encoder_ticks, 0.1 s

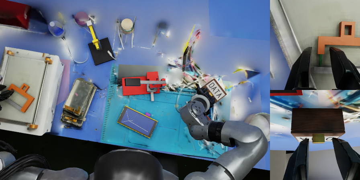R joints -68 -60 104 -19 -61 55 78, 270 -255 54, 44 -54 -71, 78 62 1, 31. L joints -35 89 -21 45 -32 21 -75, 245 413 133, 39 -24 -89, -50 -87 2, 25. Camera 159 8 873, 14 0 -99, 4 -100 1
1273,1364,3227,1831,1352,2677,2931,31,1655,3066,1805,2561,1683,2288,1198,25

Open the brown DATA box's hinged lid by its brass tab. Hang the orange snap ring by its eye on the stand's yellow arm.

1277,1364,3228,1835,1358,2676,2927,30,1653,3060,1800,2560,1686,2292,1201,24
